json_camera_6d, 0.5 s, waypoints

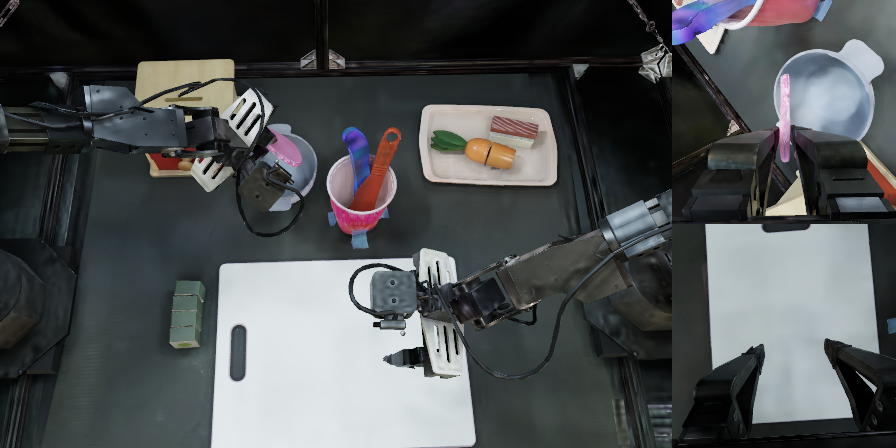R 69 141 814, -58 36 73, -3 -91 42, 58. L -98 -120 919, 43 -3 90, -62 71 32, 6. Camera 909, 1 -41 -91
{"right": {"position": [0.069, 0.141, 0.814], "rotation": [-0.814, -0.217, -0.538, -0.033, -0.909, 0.416], "gripper": 0.058}, "left": {"position": [-0.098, -0.120, 0.919], "rotation": [0.652, 0.702, -0.288, -0.624, 0.712, 0.323], "gripper": 0.006}}

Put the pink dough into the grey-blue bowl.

{"right": {"position": [0.069, 0.141, 0.815], "rotation": [-0.815, -0.216, -0.538, -0.034, -0.909, 0.416], "gripper": 0.059}, "left": {"position": [-0.098, -0.102, 0.958], "rotation": [0.651, 0.701, -0.289, -0.621, 0.712, 0.327], "gripper": 0.000}}
